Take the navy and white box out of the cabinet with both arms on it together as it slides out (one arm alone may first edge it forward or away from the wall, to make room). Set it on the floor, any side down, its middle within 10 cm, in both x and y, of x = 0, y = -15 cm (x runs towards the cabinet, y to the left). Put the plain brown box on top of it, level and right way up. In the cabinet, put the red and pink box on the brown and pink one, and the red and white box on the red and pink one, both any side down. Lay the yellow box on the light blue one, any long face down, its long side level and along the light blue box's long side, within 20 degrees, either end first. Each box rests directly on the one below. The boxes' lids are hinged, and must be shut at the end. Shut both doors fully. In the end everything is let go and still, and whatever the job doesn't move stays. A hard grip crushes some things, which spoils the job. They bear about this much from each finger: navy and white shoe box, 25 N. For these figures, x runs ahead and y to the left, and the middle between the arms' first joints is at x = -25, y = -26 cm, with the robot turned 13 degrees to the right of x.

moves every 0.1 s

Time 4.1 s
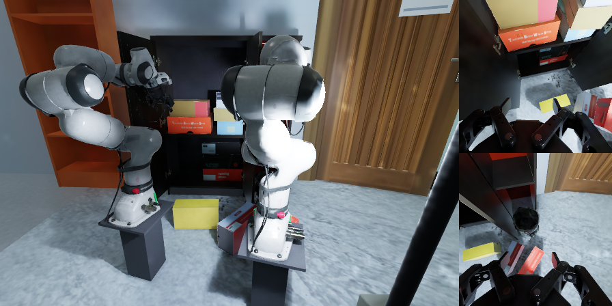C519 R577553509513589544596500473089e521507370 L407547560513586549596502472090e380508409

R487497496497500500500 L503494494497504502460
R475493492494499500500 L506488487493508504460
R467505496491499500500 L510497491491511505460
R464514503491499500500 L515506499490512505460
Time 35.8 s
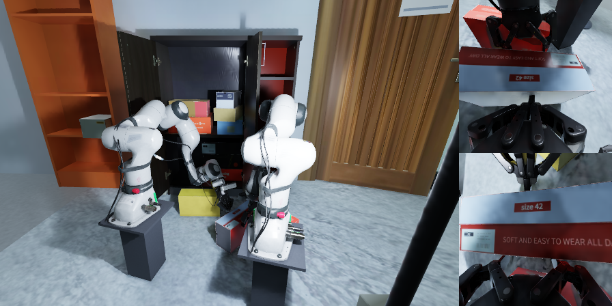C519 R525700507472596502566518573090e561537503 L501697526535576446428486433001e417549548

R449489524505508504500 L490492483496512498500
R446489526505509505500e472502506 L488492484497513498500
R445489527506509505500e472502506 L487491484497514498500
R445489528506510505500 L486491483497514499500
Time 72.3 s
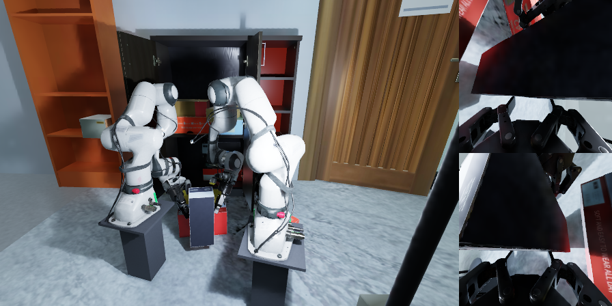C519 R480673493462576447484550585074e503512481 L447672486555548432513414450074e404521540

R468531490498500507500e497530523 L536531503498494490500
R468526490498500507500e500526520 L537526505498494490500
R467521491498501508500 L537522506498495490500
R468517493498501508500 L537519508499495490500
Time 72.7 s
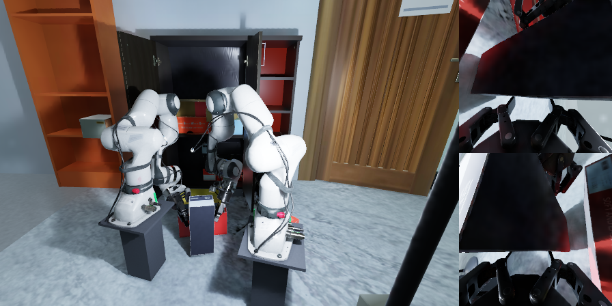C519 R480684492464576446483552584074e501522487 L447683485556547432514413452074e405534546

R469516494499501507500 L536517509500495490500
R475511495500501506500 L530512508501496492500
R481506495501500504500 L525507506502497493500
R488500496501500503500 L518502505502498494500
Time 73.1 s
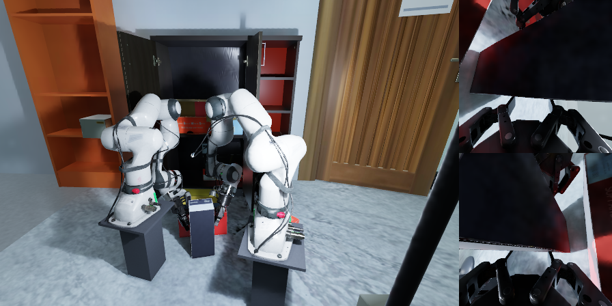C519 R480690493464576446482551584074e500528490 L447689484556546431513413452074e405541548

R494497496 L513500505502498496500
R499497496501500502500 L509500504502498496500
R502497496 L506501503502499496500
R505497496502499501500 L504501502502499497500
R508497496 L501501501502499497500
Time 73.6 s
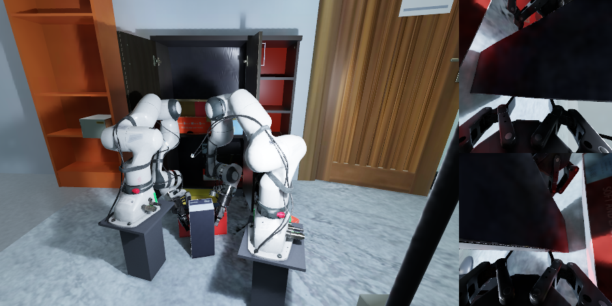C519 R479691494464576447483551584074e500528490 L447689484556547431512413451074e406541548

R511498496 L499501500502499498500
R514498495501499500500 L496501499
R516498495 L495501498
R515498494 L497501497
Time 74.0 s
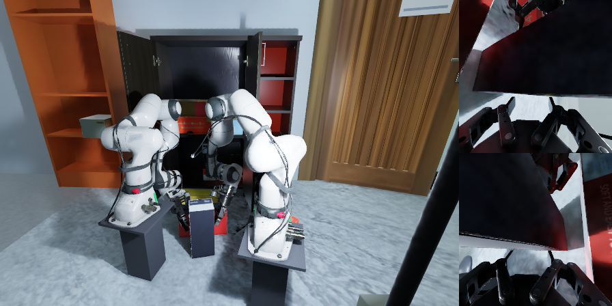C519 R481691494464577447483550585074e500528490 L445690485555547432513414451074e406541548

R513497494 L499500497
R511496493 L501499497
R510496493 L502499497
R509496493 L502499497
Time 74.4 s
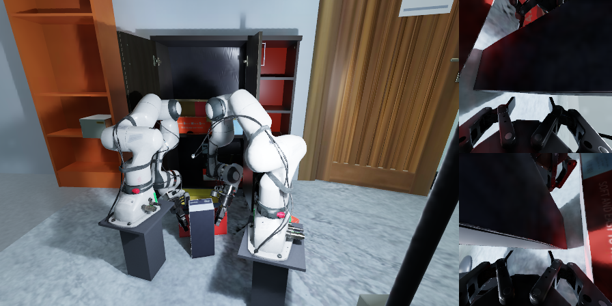C519 R481692495464577447483550585074e500528490 L445690485555547432513414451074e405541548

R509496493 L502499497
R509496492 L502499497
R507495492 L502498498
R504495492 L501498499
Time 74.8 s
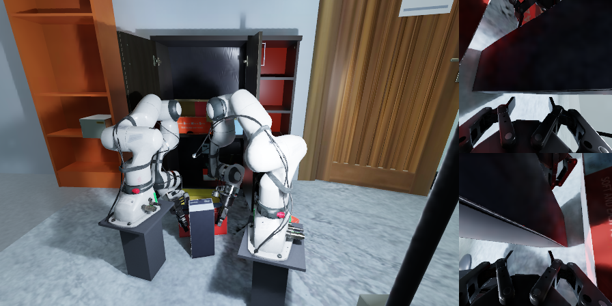C519 R484692494464577447482550585074e501528491 L445690484556547432511414450074e405542548

R501494494 L501498500
R499494497 L501498501
R498493499 L501498501
R498494501 L501498501
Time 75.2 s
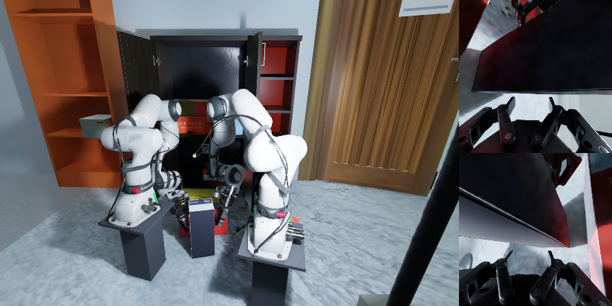C519 R484692493465577447481550585074e502528491 L445690484557547432511414450074e405542548

R499495501 L501498501
R500497501 L501498501
L501498501
L501498501
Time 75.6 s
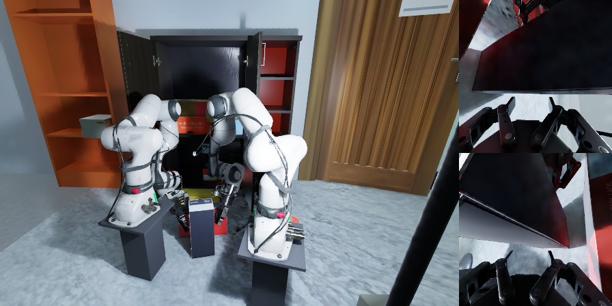C519 R483690493464577447481549585074e502526490 L445690484557547433512414450074e405542548

R501502500 L501498501
R501502500
R500502500
R500502500
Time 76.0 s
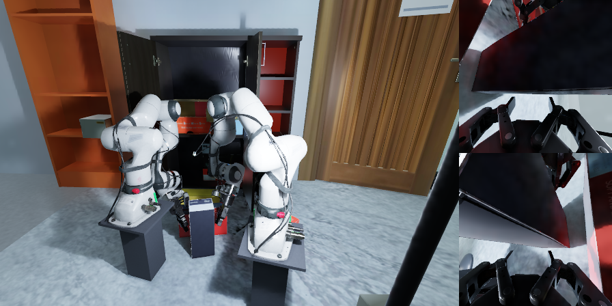C519 R484690493464577447482550585074e502526491 L445690484557547433511414450074e405542549

R500502500
R500502500
R500502500
R515486505500501501508 L493486509500502501460
R530469510500502502508 L486473517501502502460
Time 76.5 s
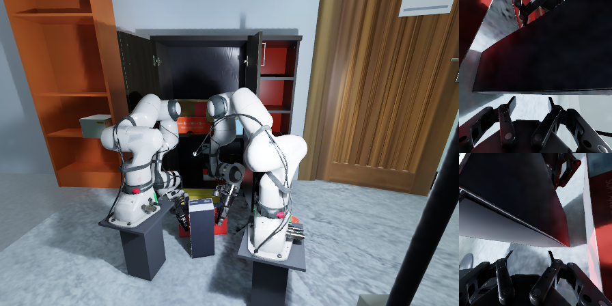C519 R485690493465577447482550585078e503525491 L445689485558547433511414450063e405540548

R539464502500505504507 L496466512501503504460
R541461491500508507500 L507463503501505507460
R539463479500509510500 L518464492500506508464
R534471471499509510500 L529471483500507509471
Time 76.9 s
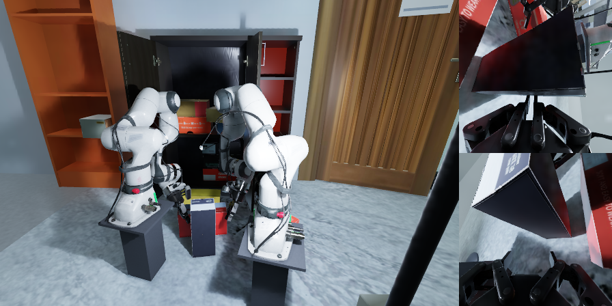C519 R499682491460576448486551585082e511519491 L448679487556548433512415449007e407529544

R527479469500509511500 L536480479501507510488
R522485470501510511500e531488504 L539486477502506510500
R512489480502508509500e523491503 L528492482501505509500
R515489483501509509500 L529495486502504508500
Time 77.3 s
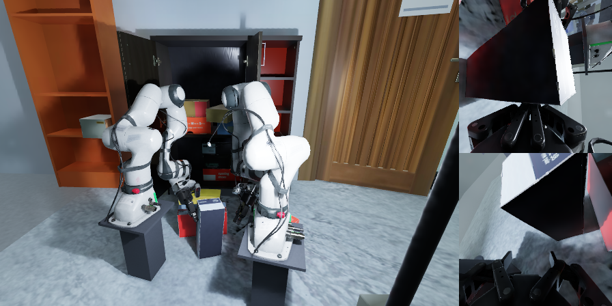C519 R508679481452571449488552585082e520517493 L459674480549552430514416447001e416522539

R518487486500511510500 L532497491503503508500
R524486484500512511500 L540496493504503508500
R519488491501510509500 L531498495503503507500
R526487495501511508500e537497505 L532501500504503507500
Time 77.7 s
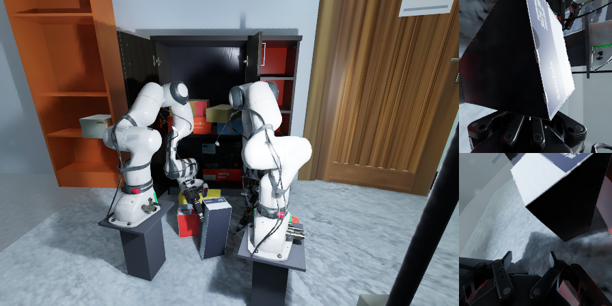C519 R516677475442566452491554584082e528517495 L467672477544555430516418445001e422520535

R530487499499511508500e541499505 L533505506505502506500
R537485498498510509500 L538507510505501506500
R531487500499508508500 L532507509504501504500
R534487504498508508500 L531510512504501504500
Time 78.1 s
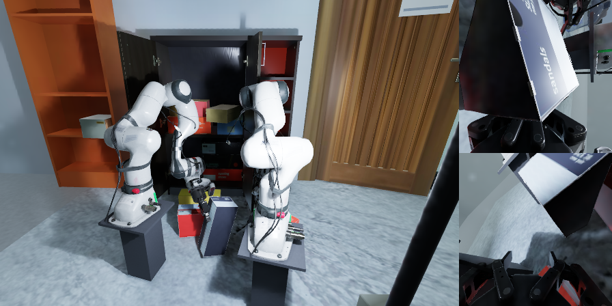C519 R525673473434561456497556583082e539517496 L475672478541559431517420442001e427518532

R536487507497508507500 L529513515505501504500
R541487510496508507500e539506502 L530516519506500504500
R533492511497506505500e534506501 L525514515505500503500
R536494511496508505500 L527516514505500503500
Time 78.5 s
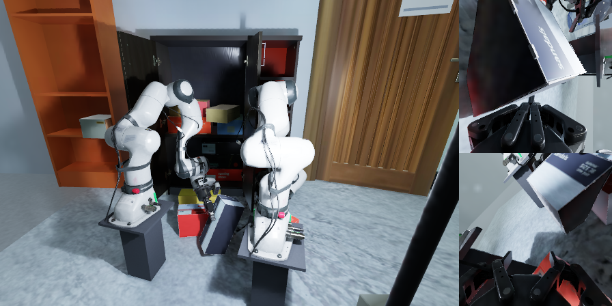C519 R535669473428556458499559581082e549516496 L480674482540563433517424438001e430518530

R539494509494510506500 L529519514505501503500
R545493507492510506500 L533521516505501503500
R537497506494508505500 L528520512504501503500
R539502501493509504500e534522504 L531522510504501503500
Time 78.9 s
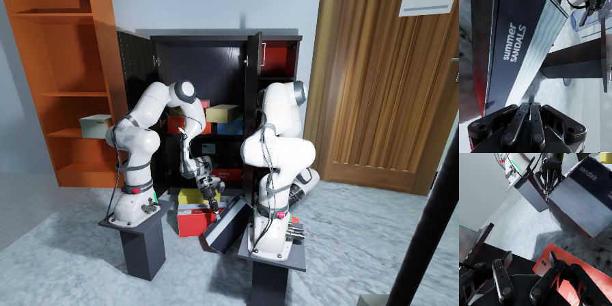C519 R546666474422550462504564577082e559518495 L487676487539567436516427434001e433519529

R540504495492511504500e538525503 L533525510505501503500
R544504491491513505500 L537526511505501503500
R545507485491515505500 L542526509505501503500
R546511480491516504500 L545526506505502503500
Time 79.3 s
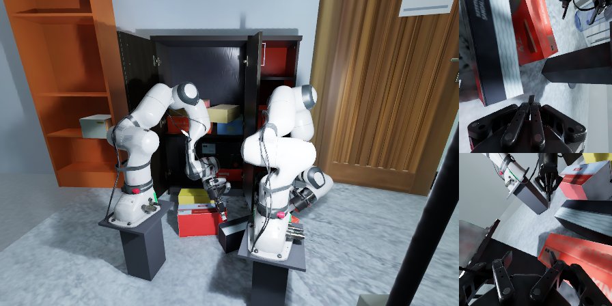C519 R557666470416545469511570570082e570523494 L495679490538570440516431430001e438522527

R541513477491515503500 L543525504505502503500
R539518477489515504500 L546525505506502503500
R538522479488516505500e545549495 L548525508507502502500
R533521485490513505500e538545495 L542523508506501502500
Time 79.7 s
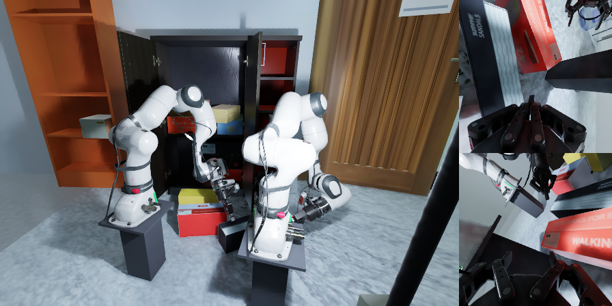C519 R566668462411540478520577561082e581531493 L505681491537573443515434426001e444524525

R533527492489512506500 L543523512506501501500
R533531497487512508500 L544524516506501501500
R528528502489509507500 L537523515505501501500
R528534508487509508500 L538524520505501501500
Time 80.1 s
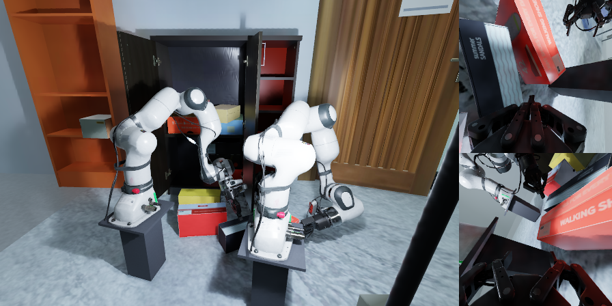C519 R574674459407533487523584548082e592543490 L517683494537576446513438422001e448527523

R526538513486509509500 L539525523506501501500
R521534515489508508500 L533523521505501501500
R520539520488508509500e523564480 L536524523506500500500e517529497
R517540523488508509500 L535525522505500500500
